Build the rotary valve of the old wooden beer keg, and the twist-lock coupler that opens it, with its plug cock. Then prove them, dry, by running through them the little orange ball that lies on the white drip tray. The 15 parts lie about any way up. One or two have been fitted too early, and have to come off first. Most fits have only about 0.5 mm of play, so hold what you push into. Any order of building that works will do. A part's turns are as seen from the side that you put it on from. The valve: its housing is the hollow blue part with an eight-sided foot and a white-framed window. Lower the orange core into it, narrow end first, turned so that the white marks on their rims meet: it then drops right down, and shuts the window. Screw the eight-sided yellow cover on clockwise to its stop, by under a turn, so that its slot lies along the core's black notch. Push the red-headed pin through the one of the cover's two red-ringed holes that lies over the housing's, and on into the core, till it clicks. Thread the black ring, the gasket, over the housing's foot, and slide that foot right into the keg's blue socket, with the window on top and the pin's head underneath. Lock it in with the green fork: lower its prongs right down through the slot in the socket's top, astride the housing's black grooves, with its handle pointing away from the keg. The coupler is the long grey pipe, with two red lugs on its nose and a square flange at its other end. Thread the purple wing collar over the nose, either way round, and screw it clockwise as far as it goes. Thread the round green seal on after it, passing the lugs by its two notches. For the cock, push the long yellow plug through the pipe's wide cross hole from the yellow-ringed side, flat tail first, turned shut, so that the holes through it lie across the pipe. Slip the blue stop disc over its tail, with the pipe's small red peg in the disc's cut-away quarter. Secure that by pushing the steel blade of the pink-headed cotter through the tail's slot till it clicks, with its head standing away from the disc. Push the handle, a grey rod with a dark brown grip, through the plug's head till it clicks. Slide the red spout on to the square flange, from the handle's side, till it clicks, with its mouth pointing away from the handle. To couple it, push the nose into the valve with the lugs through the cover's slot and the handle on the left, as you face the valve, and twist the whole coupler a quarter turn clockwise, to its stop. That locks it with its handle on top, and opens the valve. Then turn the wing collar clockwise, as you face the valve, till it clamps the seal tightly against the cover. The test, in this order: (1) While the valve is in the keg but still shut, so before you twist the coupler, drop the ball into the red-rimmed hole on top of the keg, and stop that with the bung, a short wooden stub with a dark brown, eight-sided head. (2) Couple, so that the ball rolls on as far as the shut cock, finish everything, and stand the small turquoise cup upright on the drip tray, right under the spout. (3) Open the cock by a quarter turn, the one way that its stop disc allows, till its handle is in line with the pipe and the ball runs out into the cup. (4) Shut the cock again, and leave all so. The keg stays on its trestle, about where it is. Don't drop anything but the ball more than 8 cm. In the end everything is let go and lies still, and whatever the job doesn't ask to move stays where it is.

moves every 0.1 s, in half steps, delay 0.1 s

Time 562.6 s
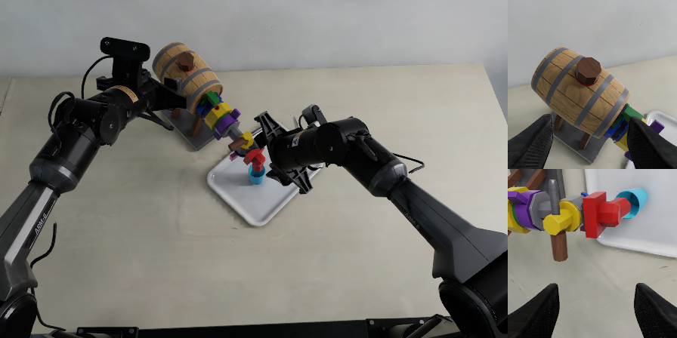C564 R505662337453583530551554433059 L460636367522556580596501473059

done
